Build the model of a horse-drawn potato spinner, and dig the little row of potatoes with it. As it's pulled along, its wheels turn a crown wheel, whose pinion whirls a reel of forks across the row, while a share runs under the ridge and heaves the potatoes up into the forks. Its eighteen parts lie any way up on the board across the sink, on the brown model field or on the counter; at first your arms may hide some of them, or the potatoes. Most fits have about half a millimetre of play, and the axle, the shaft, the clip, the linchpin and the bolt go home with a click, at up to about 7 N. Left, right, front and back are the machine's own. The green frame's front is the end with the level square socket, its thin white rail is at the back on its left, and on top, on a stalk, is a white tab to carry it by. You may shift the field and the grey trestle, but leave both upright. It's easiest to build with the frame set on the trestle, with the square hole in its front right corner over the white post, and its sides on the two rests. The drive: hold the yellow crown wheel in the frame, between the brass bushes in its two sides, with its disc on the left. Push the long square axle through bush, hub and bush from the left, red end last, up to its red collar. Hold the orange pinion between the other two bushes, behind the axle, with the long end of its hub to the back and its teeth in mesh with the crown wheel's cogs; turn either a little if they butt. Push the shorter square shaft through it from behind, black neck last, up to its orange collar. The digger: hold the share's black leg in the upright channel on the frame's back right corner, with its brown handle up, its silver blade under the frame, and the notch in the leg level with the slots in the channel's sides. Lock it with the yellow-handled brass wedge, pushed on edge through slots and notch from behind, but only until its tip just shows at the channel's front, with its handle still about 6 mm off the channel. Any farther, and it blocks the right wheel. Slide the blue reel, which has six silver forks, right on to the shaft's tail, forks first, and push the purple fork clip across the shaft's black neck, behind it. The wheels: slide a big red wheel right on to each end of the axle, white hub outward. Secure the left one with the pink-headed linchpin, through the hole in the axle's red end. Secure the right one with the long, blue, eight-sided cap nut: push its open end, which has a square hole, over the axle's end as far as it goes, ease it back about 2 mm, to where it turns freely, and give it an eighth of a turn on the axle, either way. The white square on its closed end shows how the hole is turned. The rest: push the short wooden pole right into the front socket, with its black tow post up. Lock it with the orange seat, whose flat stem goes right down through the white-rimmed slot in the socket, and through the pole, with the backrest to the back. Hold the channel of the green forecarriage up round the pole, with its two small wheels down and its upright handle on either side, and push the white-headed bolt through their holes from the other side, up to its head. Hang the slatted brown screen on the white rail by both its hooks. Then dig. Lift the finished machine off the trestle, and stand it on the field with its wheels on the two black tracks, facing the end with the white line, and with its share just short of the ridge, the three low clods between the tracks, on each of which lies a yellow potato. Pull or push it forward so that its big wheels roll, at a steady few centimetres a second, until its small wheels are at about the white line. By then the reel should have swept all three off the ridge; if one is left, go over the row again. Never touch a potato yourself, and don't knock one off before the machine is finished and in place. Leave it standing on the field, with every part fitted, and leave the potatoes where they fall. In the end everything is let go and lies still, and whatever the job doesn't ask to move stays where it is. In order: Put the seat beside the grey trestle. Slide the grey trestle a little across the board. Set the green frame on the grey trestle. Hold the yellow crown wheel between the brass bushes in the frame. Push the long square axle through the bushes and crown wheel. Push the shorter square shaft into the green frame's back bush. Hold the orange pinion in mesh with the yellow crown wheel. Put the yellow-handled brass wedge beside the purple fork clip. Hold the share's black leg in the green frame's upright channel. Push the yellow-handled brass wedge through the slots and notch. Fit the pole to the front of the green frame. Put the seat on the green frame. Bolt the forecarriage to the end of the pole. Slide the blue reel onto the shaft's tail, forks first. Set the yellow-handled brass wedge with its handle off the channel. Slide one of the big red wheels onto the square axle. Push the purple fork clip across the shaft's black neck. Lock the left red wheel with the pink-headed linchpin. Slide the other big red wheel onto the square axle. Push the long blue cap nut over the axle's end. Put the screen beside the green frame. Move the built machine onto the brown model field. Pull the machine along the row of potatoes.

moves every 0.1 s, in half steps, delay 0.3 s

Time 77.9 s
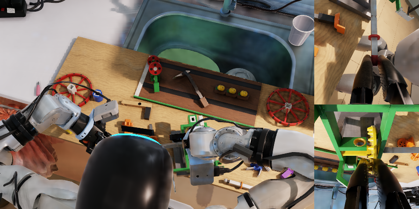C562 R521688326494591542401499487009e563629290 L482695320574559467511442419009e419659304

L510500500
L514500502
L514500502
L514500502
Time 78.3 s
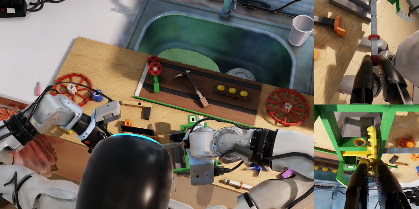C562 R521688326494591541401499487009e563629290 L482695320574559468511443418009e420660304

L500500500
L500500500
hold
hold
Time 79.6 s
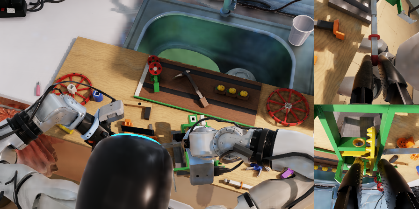C562 R521688326494591542401499488022e563629290 L484695320574559468510443419009e421660305

hold
R502494498
R501490496 L502500502500500502493
R501484494
R499482494
R499480494 L504500499
R499482496
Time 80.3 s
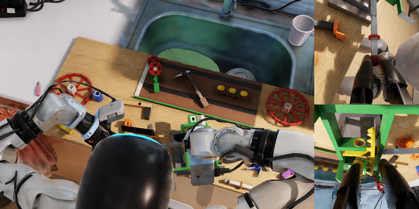C562 R521687326494591541401499487023e563629290 L485694320574559468510443418009e421660306

R501482496 L504500501
R501482494 L506500501
R501482494 L508500501
R499482494 L508498501498502502493
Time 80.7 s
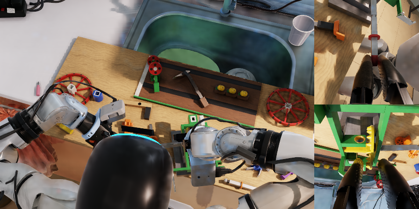C562 R521685324494591542401499487023e564628288 L485695320574560468511443418009e421661306

R499482494 L508498501
R501482494 L506500501
R501488496 L510498500
R500492498 L512498502500502500493
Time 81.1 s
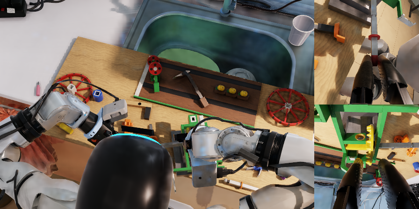C562 R521682323494591542401499487023e564627286 L486694320573560468511444418009e422661307

R498496500 L512498502
R498496502 L514498502
R500496502 L514498500
R500496502 L514498500
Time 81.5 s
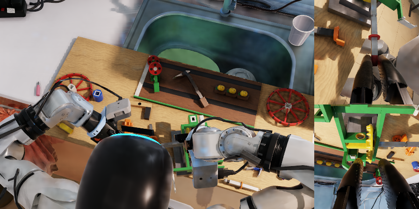C562 R521680322494591541401499487023e564626285 L488694321573560467510444418009e423662309

L514498500
L516500501
L512500502
L506498501
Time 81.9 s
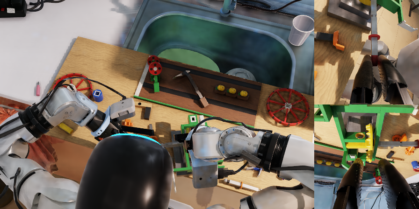C562 R521680322494591542401499487023e564626285 L490694321572561467510444418009e425662310

hold
hold
hold
hold
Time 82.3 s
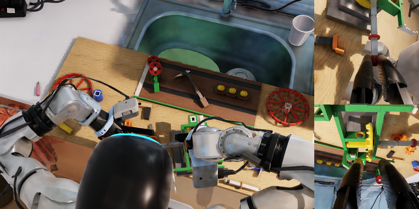C562 R521680323494591542401499487023e564626285 L492694321572561467510443418009e426663312

L504498499
L506498501502502500493
L512500502
L516500501
L511500502
L510500500502498500493
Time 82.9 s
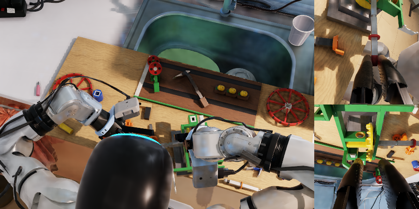C562 R521680323494591542401499487023e564626285 L493694321572561467510444418009e427663312

L512500500
L512498502
L513498504
L515498504
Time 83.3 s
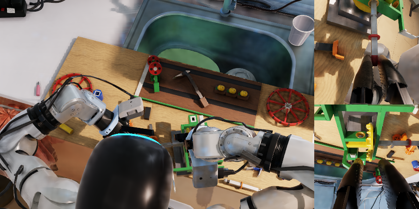C562 R521680323494591542401499487023e564626285 L495694322572561468510444417009e428664313

L512500502
L512500502502500500493
L514498502
L512498502
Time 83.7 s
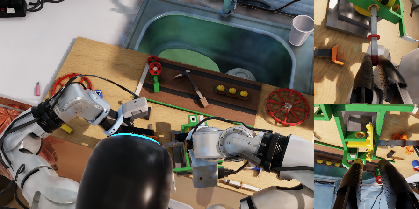C562 R521680323494591542401499487023e564626285 L497694322572561468510445417009e430665315

L512498502
L515498504
L515500504e505490507
L515500504e505490507
